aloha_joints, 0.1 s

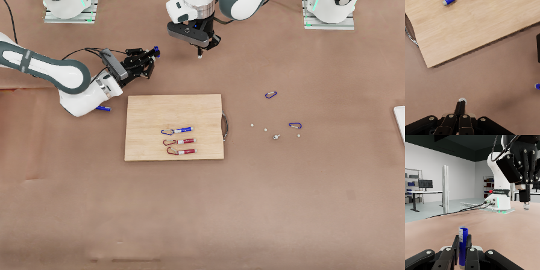R joints -47 78 58 -130 14 127 -132, 256 -146 88, -64 77 0, 77 64 0, 13. L joints -18 20 -46 -120 27 134 -59, 289 13 147, 12 -1 -99, -40 -92 -4, 2. Camera 872 23 1030, -32 0 -95, -1 100 0
[-0.317, 0.350, -0.806, -2.092, 0.479, 2.332, -1.038, 0.02, -0.820, 1.357, 1.013, -2.275, 0.251, 2.213, -2.296, 0.14]

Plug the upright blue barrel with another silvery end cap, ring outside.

[-0.367, 0.501, -0.847, -1.881, 0.462, 2.189, -0.791, 0.00, -0.820, 1.357, 1.013, -2.275, 0.251, 2.213, -2.296, 0.00]
